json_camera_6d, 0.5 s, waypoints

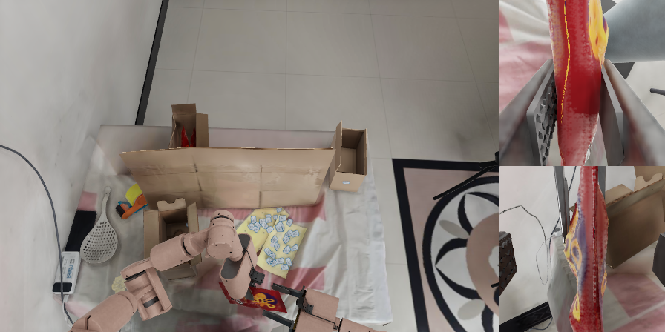R 66 392 1143, -93 -28 22, 35 -62 70, 81. L 4 375 1156, 22 75 63, -30 66 -69, 20. Camera 1398, 0 -49 -87
{"right": {"position": [0.066, 0.392, 1.143], "rotation": [0.062, -0.733, -0.677, 0.350, -0.619, 0.703], "gripper": 0.081}, "left": {"position": [0.004, 0.375, 1.156], "rotation": [0.929, 0.037, -0.368, -0.299, 0.663, -0.686], "gripper": 0.020}}

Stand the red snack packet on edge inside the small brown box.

{"right": {"position": [0.066, 0.392, 1.143], "rotation": [0.063, -0.733, -0.677, 0.350, -0.619, 0.703], "gripper": 0.082}, "left": {"position": [-0.014, 0.356, 1.145], "rotation": [0.928, 0.040, -0.369, -0.301, 0.664, -0.684], "gripper": 0.018}}
